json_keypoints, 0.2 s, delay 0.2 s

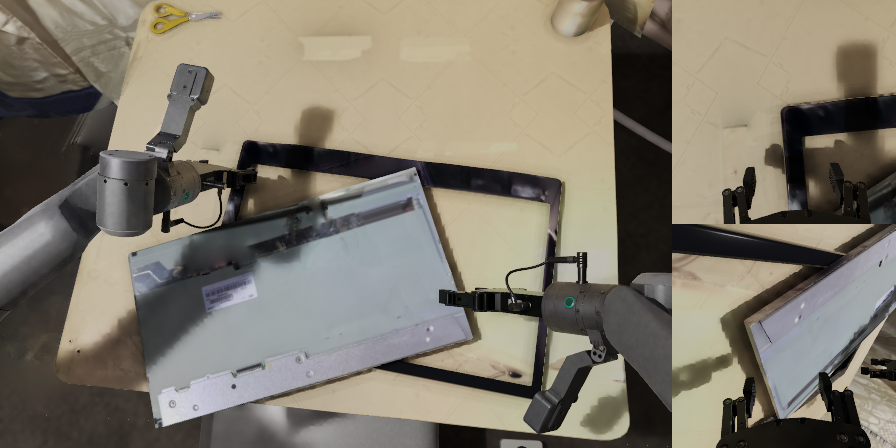R 295 -264 70, 20 66 -72, -18 75 64, 60. L 479 86 70, 47 -10 -88, -19 -98 1, 70. Camera 152 -202 857, 29 14 -95, 4 -99 -13
{"right": {"points": [270.4, -344.0, 156.4, 302.0, -294.4, 44.3, 287.9, -234.3, 95.8]}, "left": {"points": [422.0, 98.3, 175.1, 470.3, 42.3, 70.5, 487.2, 130.3, 69.6]}}

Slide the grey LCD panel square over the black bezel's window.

{"right": {"points": [285.1, -329.4, 171.2, 306.5, -298.0, 48.7, 316.6, -226.0, 102.4]}, "left": {"points": [378.5, 135.3, 192.8, 408.5, 75.4, 83.4, 444.1, 158.4, 85.1]}}
